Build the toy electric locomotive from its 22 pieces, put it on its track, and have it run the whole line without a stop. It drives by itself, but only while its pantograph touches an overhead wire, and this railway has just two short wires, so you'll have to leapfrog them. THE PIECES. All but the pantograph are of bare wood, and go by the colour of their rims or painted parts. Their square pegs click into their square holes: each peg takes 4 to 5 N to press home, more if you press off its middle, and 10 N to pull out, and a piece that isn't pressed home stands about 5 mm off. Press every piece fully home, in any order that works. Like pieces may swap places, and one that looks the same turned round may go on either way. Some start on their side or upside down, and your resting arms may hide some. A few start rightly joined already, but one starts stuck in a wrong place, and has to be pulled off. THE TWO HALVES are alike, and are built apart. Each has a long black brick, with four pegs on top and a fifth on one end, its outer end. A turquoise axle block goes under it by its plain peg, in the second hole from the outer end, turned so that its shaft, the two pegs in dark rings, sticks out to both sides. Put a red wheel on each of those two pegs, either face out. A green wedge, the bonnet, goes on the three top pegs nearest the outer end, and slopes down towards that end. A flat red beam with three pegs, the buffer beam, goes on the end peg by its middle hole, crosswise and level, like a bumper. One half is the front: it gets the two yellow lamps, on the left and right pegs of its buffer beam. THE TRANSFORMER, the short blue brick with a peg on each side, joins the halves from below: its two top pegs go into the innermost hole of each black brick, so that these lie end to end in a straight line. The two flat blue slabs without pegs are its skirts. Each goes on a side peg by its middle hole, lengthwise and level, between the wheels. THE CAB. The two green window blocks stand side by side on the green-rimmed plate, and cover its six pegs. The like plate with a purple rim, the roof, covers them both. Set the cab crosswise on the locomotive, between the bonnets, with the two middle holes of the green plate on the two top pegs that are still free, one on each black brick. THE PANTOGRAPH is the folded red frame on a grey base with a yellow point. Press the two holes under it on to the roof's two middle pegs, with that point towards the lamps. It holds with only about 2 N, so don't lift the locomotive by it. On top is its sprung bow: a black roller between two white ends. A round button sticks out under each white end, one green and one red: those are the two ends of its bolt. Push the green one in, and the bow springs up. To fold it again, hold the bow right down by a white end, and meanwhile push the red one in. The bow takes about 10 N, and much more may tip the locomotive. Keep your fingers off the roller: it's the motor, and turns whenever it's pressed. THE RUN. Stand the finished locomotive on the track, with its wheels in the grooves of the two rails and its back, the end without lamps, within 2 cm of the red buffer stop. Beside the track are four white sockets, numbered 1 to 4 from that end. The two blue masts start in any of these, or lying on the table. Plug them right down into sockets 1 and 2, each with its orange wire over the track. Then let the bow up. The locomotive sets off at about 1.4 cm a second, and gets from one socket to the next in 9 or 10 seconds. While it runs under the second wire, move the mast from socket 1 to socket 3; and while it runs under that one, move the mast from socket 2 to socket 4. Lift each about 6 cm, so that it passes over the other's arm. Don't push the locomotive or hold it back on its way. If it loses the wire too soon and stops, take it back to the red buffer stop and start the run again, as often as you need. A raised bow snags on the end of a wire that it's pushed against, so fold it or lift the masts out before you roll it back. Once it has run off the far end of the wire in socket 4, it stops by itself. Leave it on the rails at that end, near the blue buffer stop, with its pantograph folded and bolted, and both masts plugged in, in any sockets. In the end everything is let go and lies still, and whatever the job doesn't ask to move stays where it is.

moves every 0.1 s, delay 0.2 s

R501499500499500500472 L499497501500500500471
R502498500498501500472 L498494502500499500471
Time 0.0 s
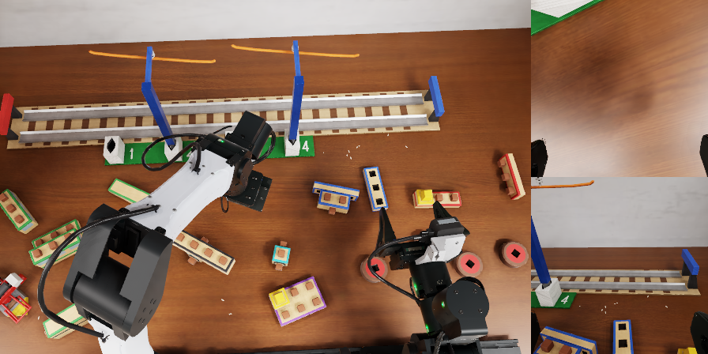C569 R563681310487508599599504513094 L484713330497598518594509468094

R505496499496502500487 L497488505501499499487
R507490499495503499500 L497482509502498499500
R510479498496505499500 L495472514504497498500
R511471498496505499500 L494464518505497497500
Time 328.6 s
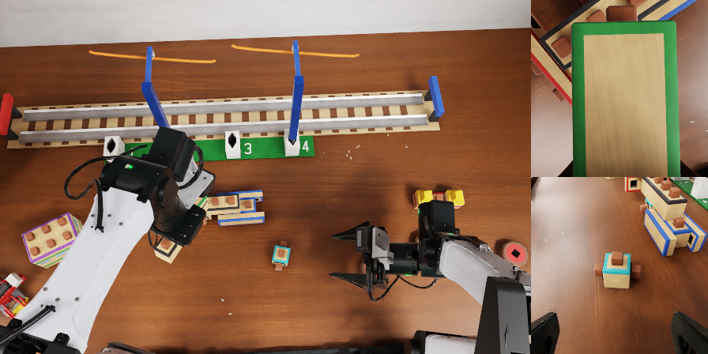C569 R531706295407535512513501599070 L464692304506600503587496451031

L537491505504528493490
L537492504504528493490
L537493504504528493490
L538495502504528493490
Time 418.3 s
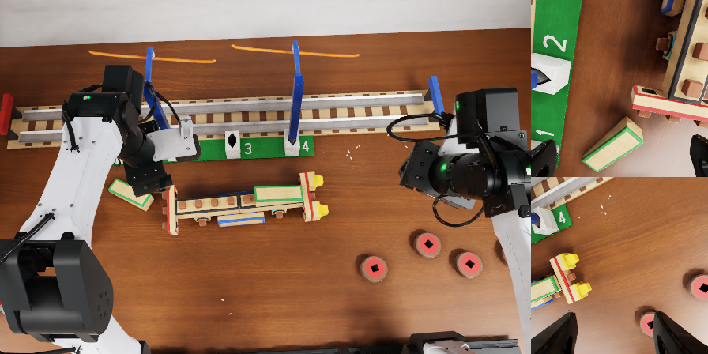C569 R560663316488591539592525469048 L448692332512599507530503405082

L467497488501500501500
L460497485501498501500
L470498488
L472498485501500501500
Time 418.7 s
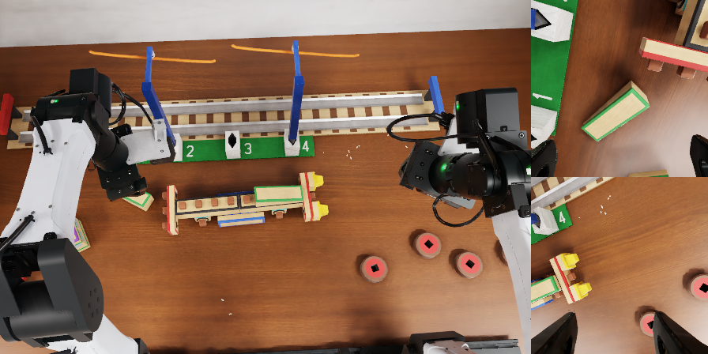C569 R560663316488591539592525469048 L436692330509599506534503406082

L470498482500500501500
L462498480500499501500
L471497484
L474498482500501501500
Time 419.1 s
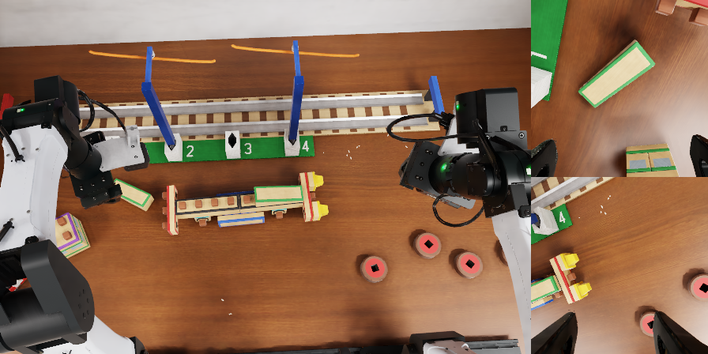C569 R560663316488591539592525469048 L425692326506600505538503408082

L473498478499500501500
L467498474499499501500
L474498479
L476498478500500501500
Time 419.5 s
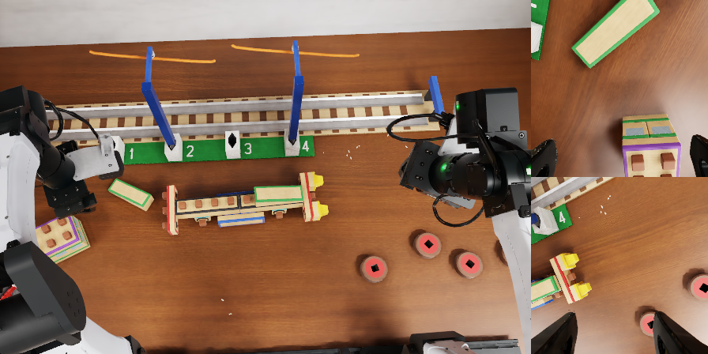C569 R560663316488591539592525469048 L414692321503600503542501409082

L476498475499500500500
L474498473499499500500
L476499474500499500500
L482499476500500500500
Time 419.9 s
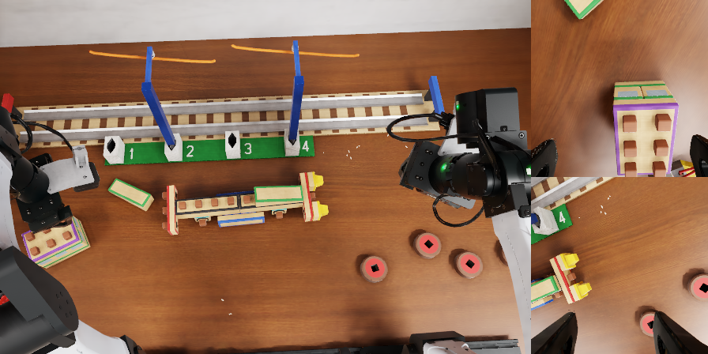C569 R560663316488591539592525469048 L404692314501600501546500411082

L486499479
L492498486
L496503489501502499500
L499506491
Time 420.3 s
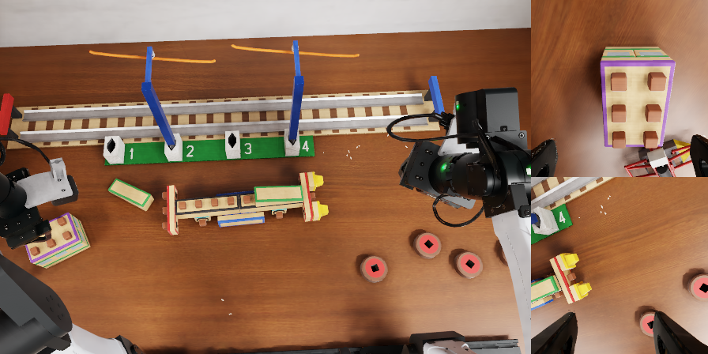C569 R560663316488591539592525469048 L396692308500600499548499413082

L499508491
L498506493502501500500
L500506495
L501506496
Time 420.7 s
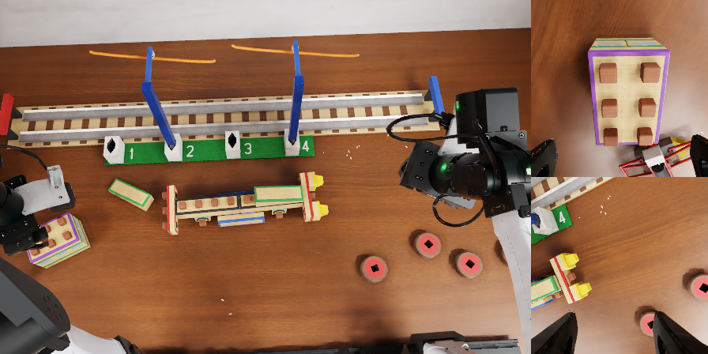C569 R560663316488591539592525469048 L395695305501600497548497412082

L501507496
L501506497
L502503497
L502501497
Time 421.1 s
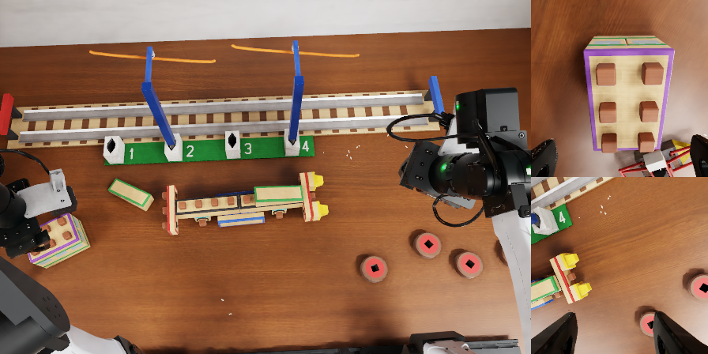C569 R560663316488591539592525469048 L395697305500600497548497412082

L502500497
L502499498
L501499498
L501499498
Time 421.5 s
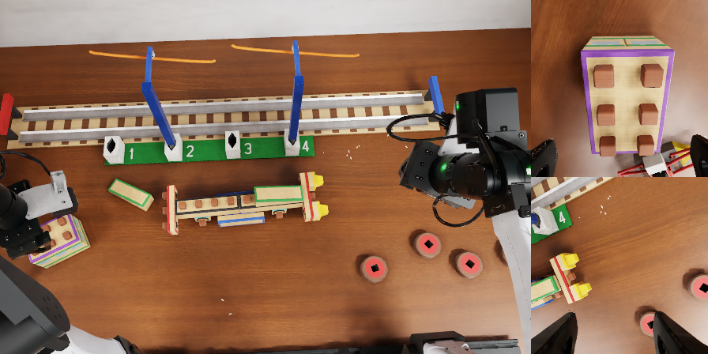C569 R560663316488591539592525469048 L395698305500600497548497412082

L501499498
L501499498
L501499498
L501499498
L502499499
L503499500
L503500501
L502500501
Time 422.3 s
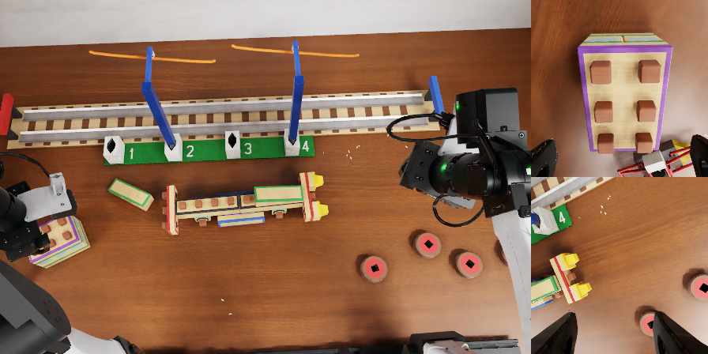C569 R560663316488591539592525469048 L394698304499600498548498412082

L502500501
L502500501
L502503501
L502506501
L503511500
L503516500
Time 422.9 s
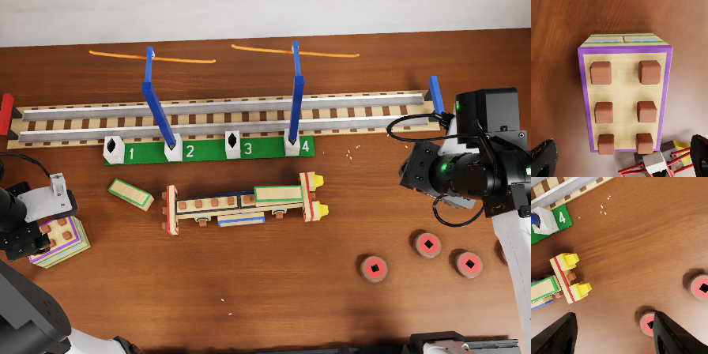C569 R560663316488591539592525469048 L394698304499600498547499412082

L503520500
L503522500
L504518499499500497500
L504519498498500496500
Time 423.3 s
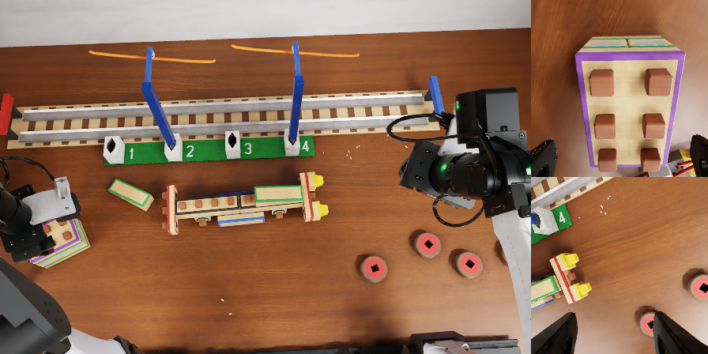C569 R560663316488591539592525469048 L394703304498600500547501412082

L503520499499500496500
L504521499498500496500
L505520498498500496500
L504517499498500496500
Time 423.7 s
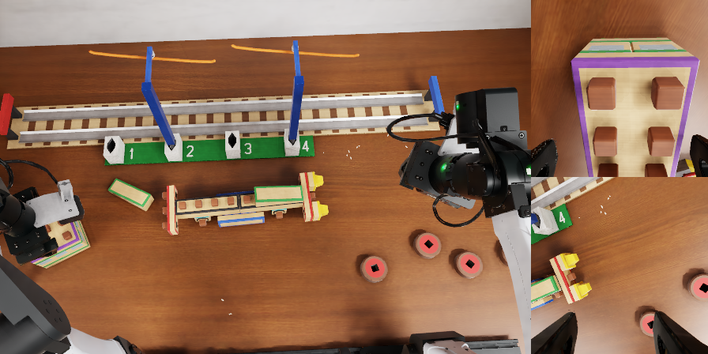C569 R560663316488591539592525469048 L394706304498600501547502412082

L504517499498500496500
L504517499498500496500
L505519498498500496500
L505517498498500496500
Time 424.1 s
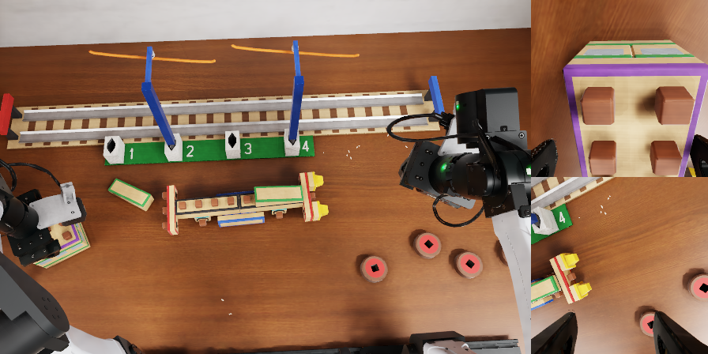C569 R560663316488591539592525469048 L394709304498600501547502412082

L505514498498500496500
L504511499498500497500
L504510499498500497500
L504510499498500497500
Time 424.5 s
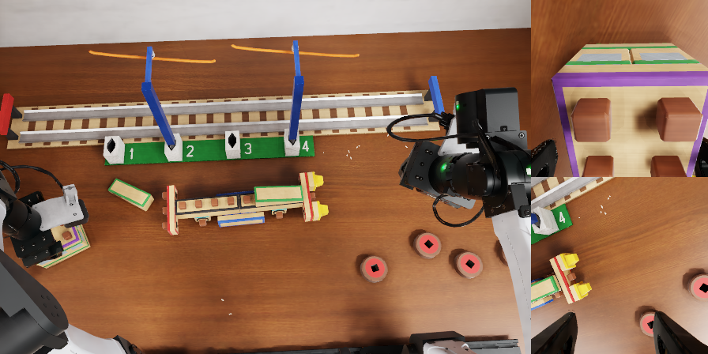C569 R560663316488591539592525469048 L394711304498600501547501412082

L504510499498500497500
L504510499498500497500
L504510498498500497500
L504510498498500497500
L504508499498500497500
L503507500
L503506500
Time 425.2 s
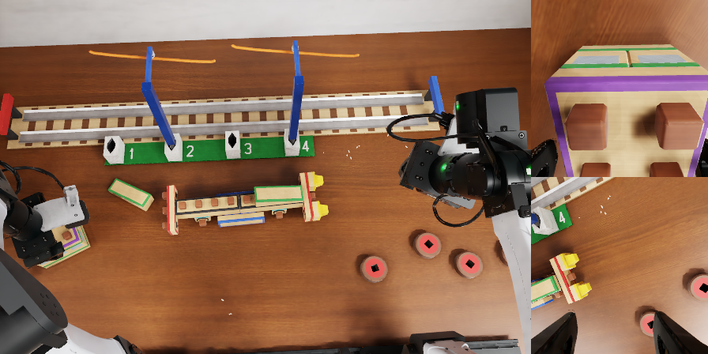C569 R560663316488591539592525469048 L394712304499600500547500412082

L503506500
L503505500
L503505500
L503505500
L503505500
L503505500
L502504500
L502503501
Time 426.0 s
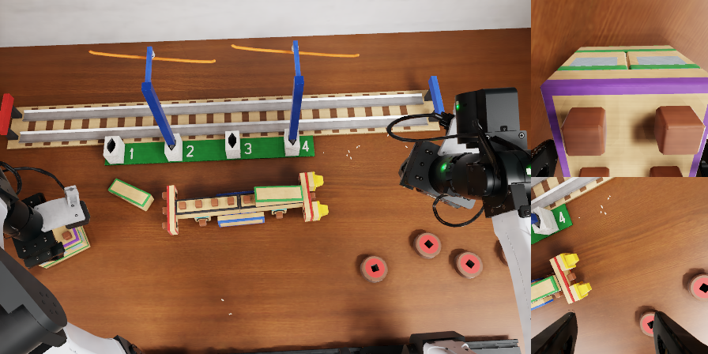C569 R560663316488591539592525469048 L395712304499600499547500412082

hold
hold
hold
L501500501500500499460
L500500501500500500460
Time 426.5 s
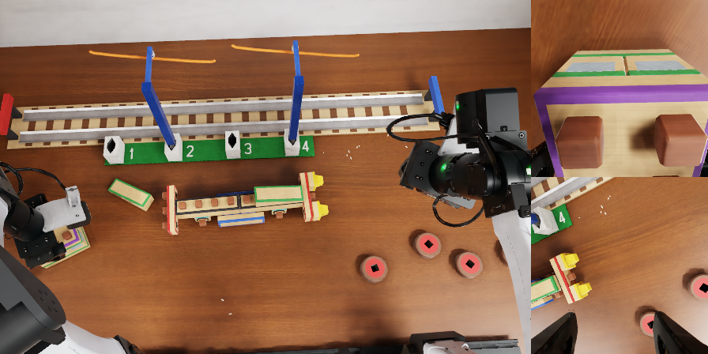C569 R560663316488591539592525469048 L395713304500600499547499412082

L500500501501500500460
L500500501501500500460
L500500501500500500460
L500500501500500500460
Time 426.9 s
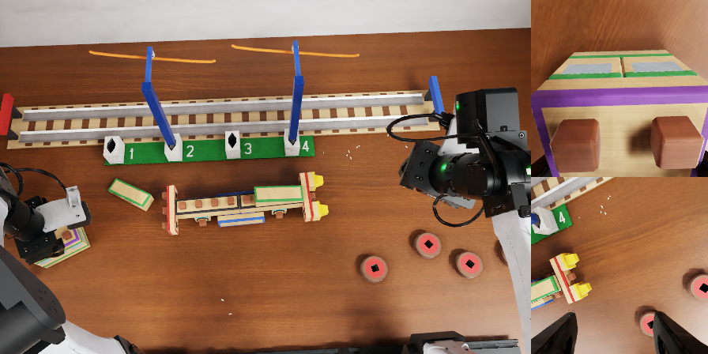C569 R560663316488591539592525469048 L395713304501600498547498412063

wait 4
L500497501501500500490
L500493501502500501490
L500487501503500502490
L500480501504500503490
L499470502503500502490
L499461503502500502490
L496452517507497505490
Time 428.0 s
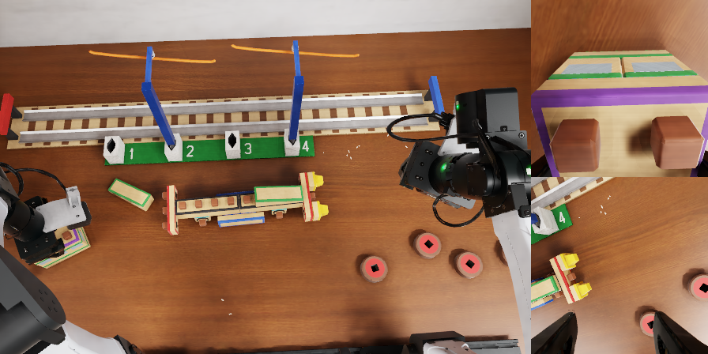C569 R560663316488591539592525469048 L396713303502600497547497412063

L495447530511495508490
L503440539515490510490
L510435543518487510490
L516429543521484509490
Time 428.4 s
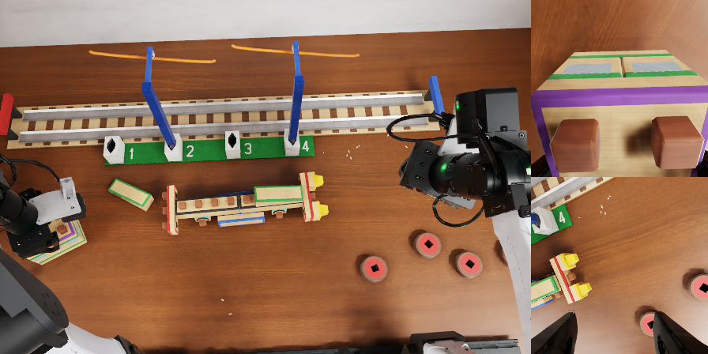C569 R560663316488591539592525469048 L397704306502600497549497413063

L520425542523482508490
L524423537525481505490
L528422533525481503490
L531421526525481500490
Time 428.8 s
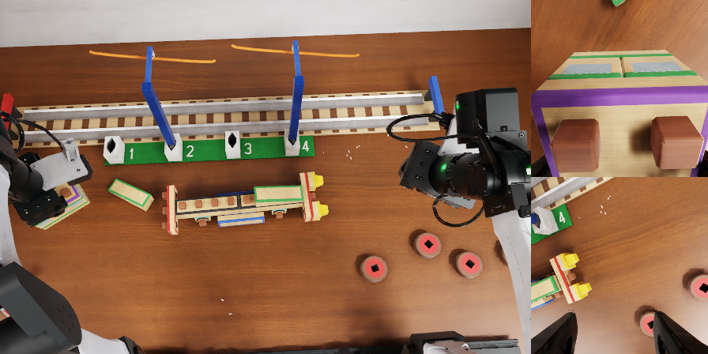C569 R560663316488591539592525469048 L403687319494599513557514419063

L533420523526481499490
L535419517527482496490
L536418512527482494490
L536420506526483492490
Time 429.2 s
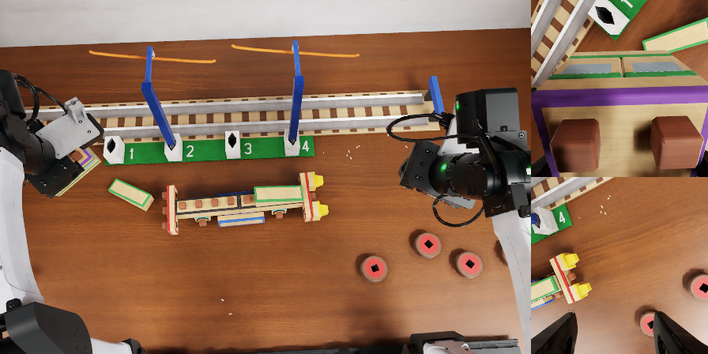C569 R560663316488591539592525469048 L414669327491595531568529432063

L536422501526484491490
L535433498523486489490
L534441495519486488490
L536460497512486485490
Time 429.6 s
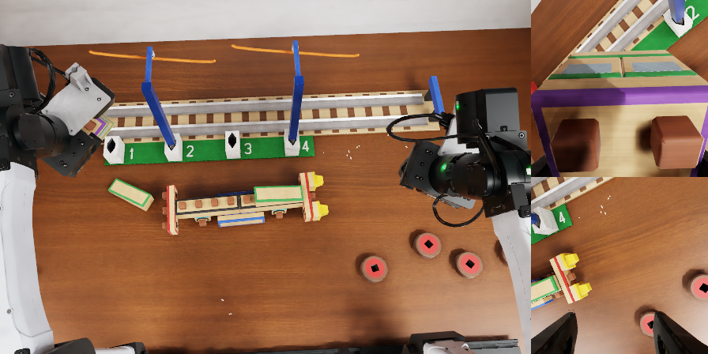C569 R560663316488591539592525469048 L427651331492587548578536448063

L538474500508485483490
L537489501502485483490
L535500503498485484490
L528503505497486487490
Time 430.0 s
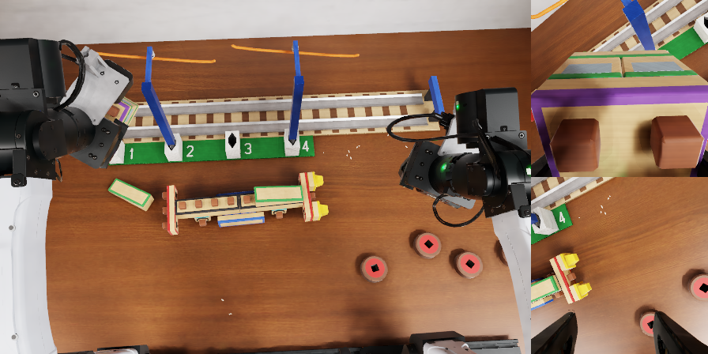C569 R560663316488591539592525469048 L440644331499585553587527458063

L526507505495486488490
L526509503494486489490
L526508503495487491490
L528509501494487492490
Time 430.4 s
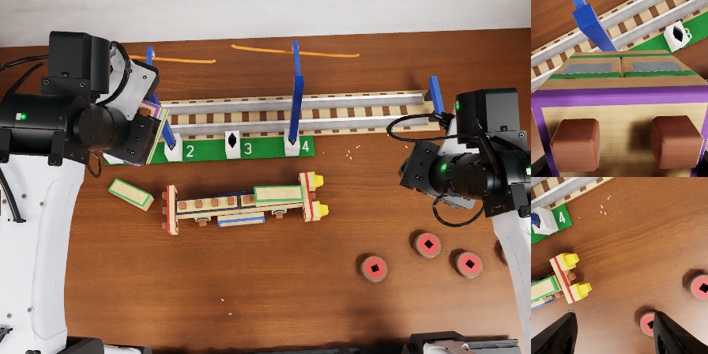C569 R560663316488591539592525469048 L451651332505590543593511466063

L529511499493487493490
L527511499494487493490
L527512498493486495490
L528515495492485496490
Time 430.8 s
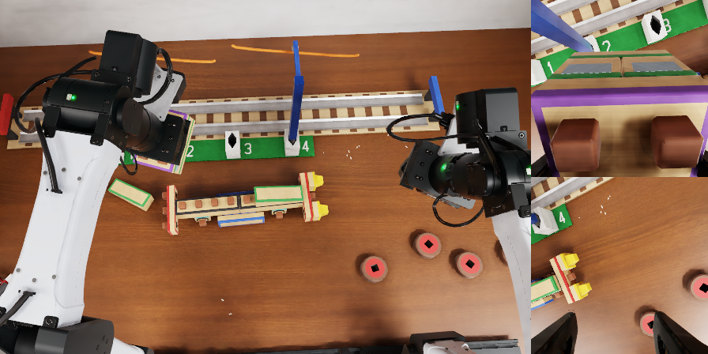C569 R560663316488591539592525469048 L461659331508595531597501474063

L528516494491486497490
L527517493492485498490
L526517490491485499490
L525517489491485500490
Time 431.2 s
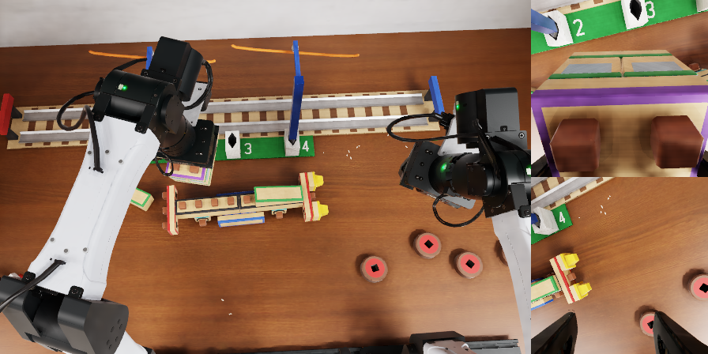C569 R560663316488591539592525469048 L471668330508598519599495485063

L524519487491485501490
L522517488492485502490
L518515487493487503490
L510508491496490502490
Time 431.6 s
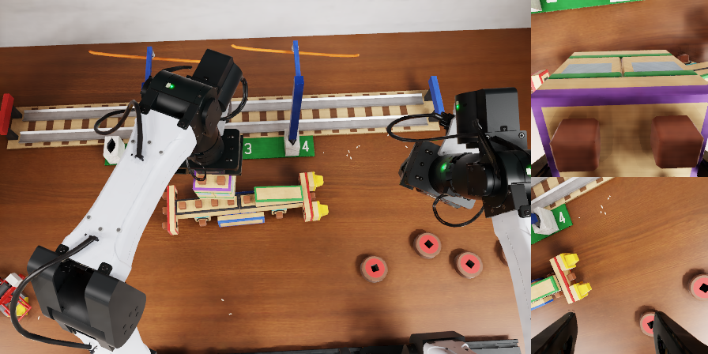C569 R560663316488591539592525469048 L480676326506600508600495496063

L505508494498492502490
L502509495499494502490
L503511495499495502490
L503510497499496502490
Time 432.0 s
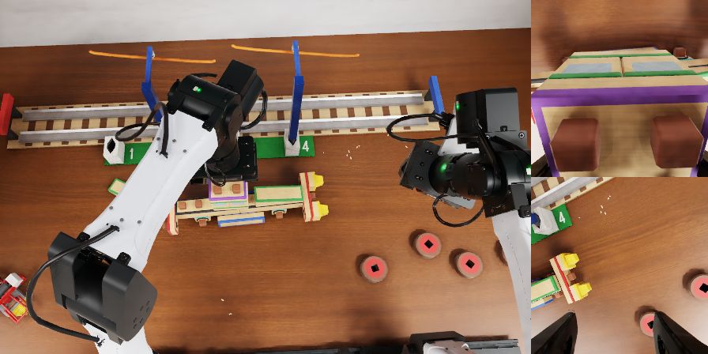C569 R560663316488591539592525469048 L484681323503600501600497505063

L502507498500497502490
L501504499501497501490
L500503499
L500504499
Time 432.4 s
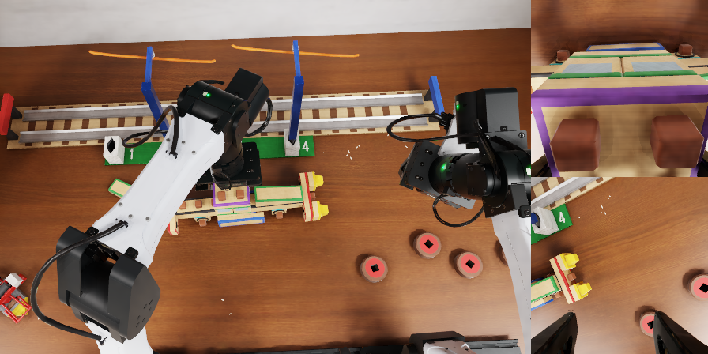C569 R560663316488591539592525469048 L485685322502600499600498508063

L499504499
L499503499
hold
L499497500
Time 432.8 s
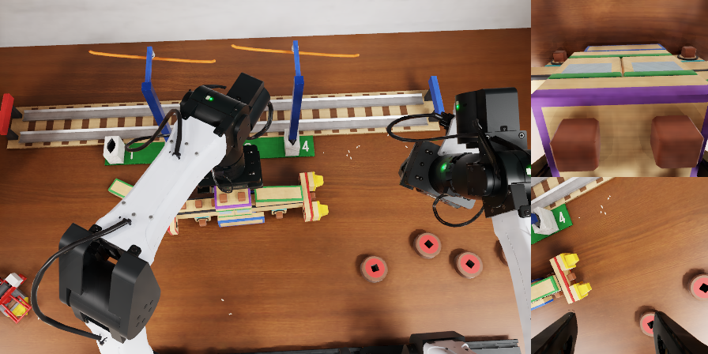C569 R560663316488591539592525469048 L486687322502600498600498509063

L499495500
L500495500
L499495500
L500494500
L500494500
L500494500
L499494500
L499494501
L499494501
L499494501
L499494501
L499493500
L499491500503500501490
L499492500
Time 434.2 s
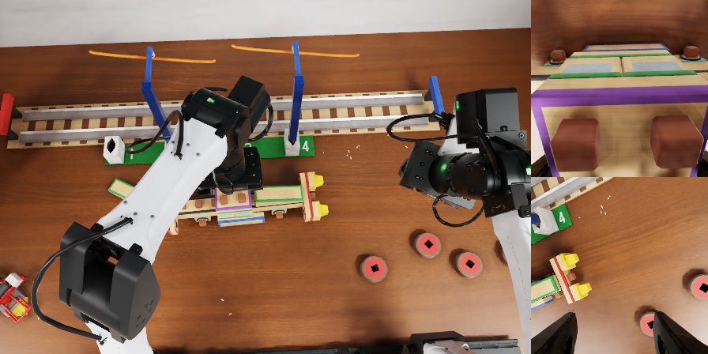C569 R560663316488591539592525469048 L486689322502600498600498510063

L499492501503500500490
L498493501
L498494501502500500490
L498495501
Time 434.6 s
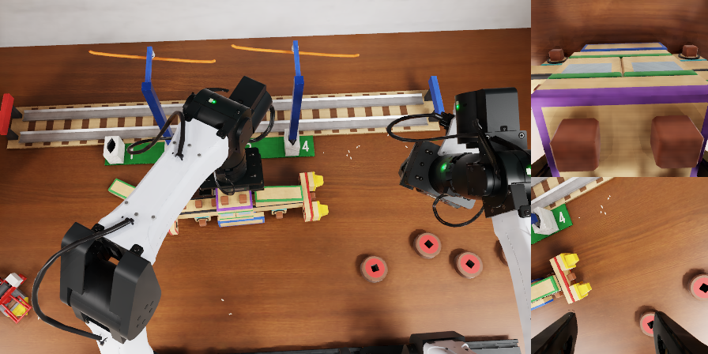C569 R560663316488591539592525469048 L486688322502600498600498509063

L498494501
L498494501
L498494501
L498494501
L498494501
L498494501
L498495501
L498495501
L499496501
L499497501
L499497501
L499498501
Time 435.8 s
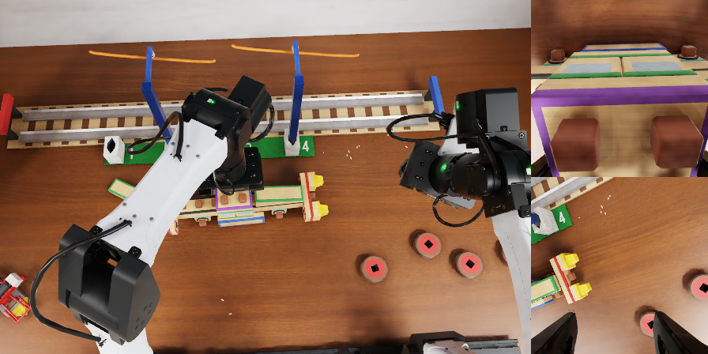C569 R560663316488591539592525469048 L486688322502600499600498509063

L499498501
L499498501
L500498501
L500497500
L500498501
L499498501
L499498501
L500501501
L500503501
L500508501
L499510500501500500490
L498511499
L498508499
L498507499
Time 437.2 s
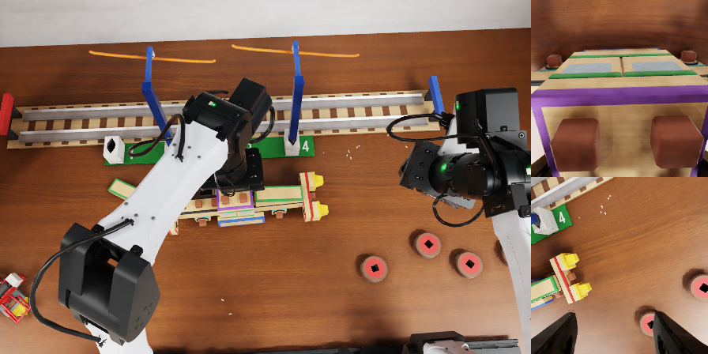C569 R560663316488591539592525469048 L486690322502600500600498509063

L499507499
L499508499501500500490
L499506499
L498503499
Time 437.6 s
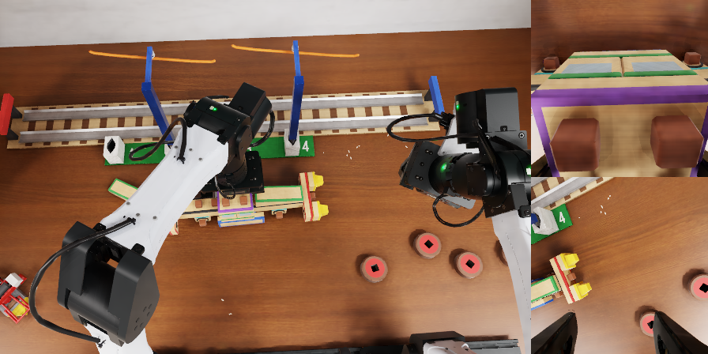C569 R560663316488591539592525469048 L486693322503600501600497509063

L498501499
hold
hold
hold
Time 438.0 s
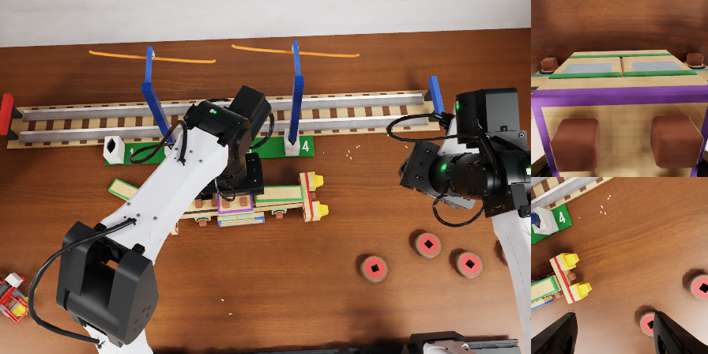C569 R560663316488591539592525469048 L486694322503600501600497509063

hold
hold
hold
hold
L501500501
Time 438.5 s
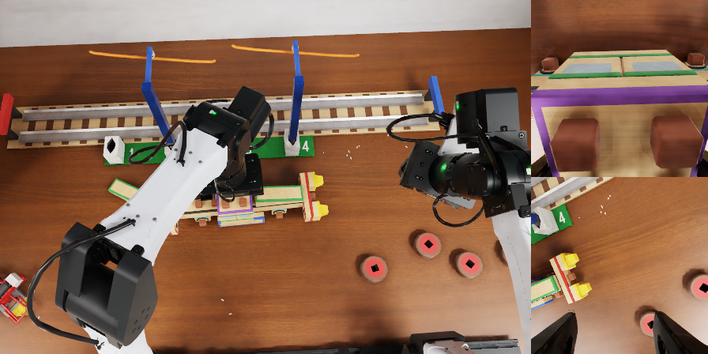C569 R560663316488591539592525469048 L486694322503600501600497509063

L502499501
L504499501500499500490
L505499501
L504499502
L504499502
L504499502
L504499502
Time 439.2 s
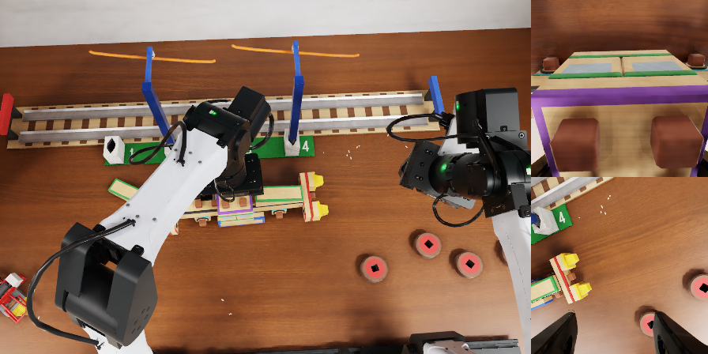C569 R560663316488591539592525469048 L486694322502600501599497510063

L504499502
L503499502
L503499503
L501500502
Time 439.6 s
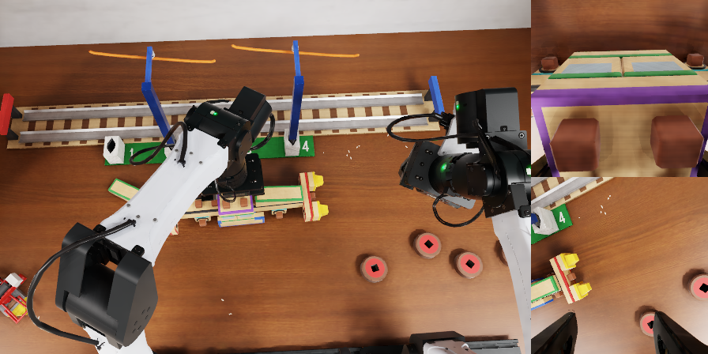C569 R560663316488591539592525469048 L486694322503600502599497510063

L501501502
L501501502
L501501502
L501501502
L501501502
L501501502
L501502501
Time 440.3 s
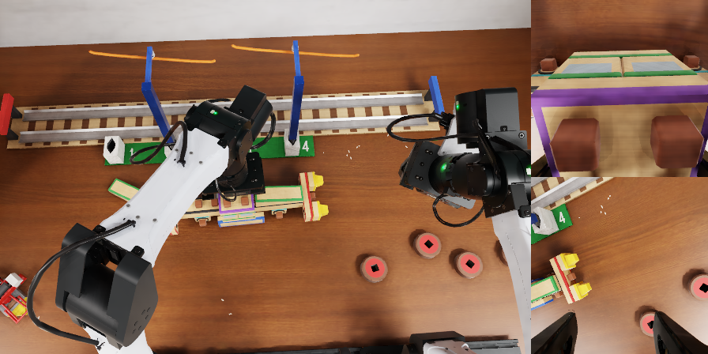C569 R560663316488591539592525469048 L487693322503600502599497511063

L500503500
L500504500
L500504500
L500504499
L501505499
L501506498
L501506498498501501490
L500506497497501501490
L500506498
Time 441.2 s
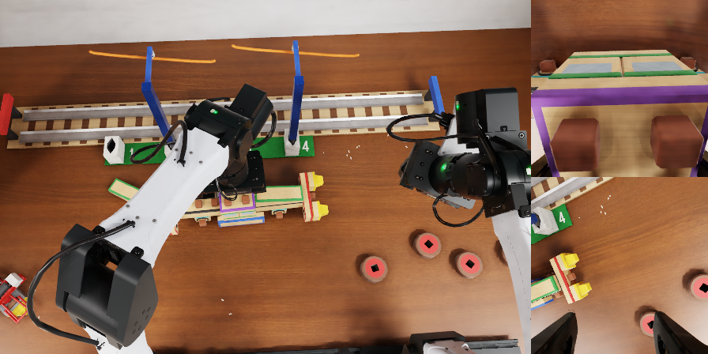C569 R560663316488591539592525469048 L487692323503600503599496510063

L500505499
L500504500
L500504500
L500504499
